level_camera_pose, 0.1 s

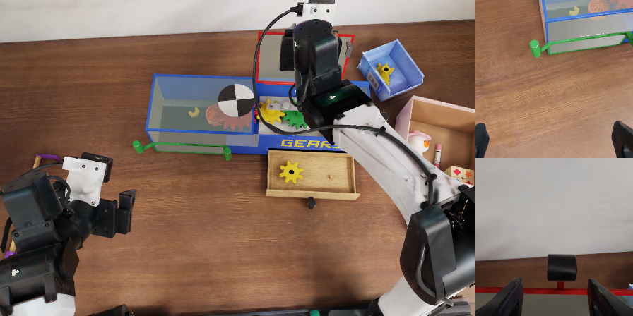R 123 608 506, 4 35 94, 100 -1 -4, 46. L -238 670 207, 15 72 68, 98 -1 -20, 85. Camera 885, -1 93 37, 100 1 0
R531652377504535594600499496046 L441668302515572568598499480085

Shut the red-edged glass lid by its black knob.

R530654381501534594600501499046 L441668302514572568598500480085
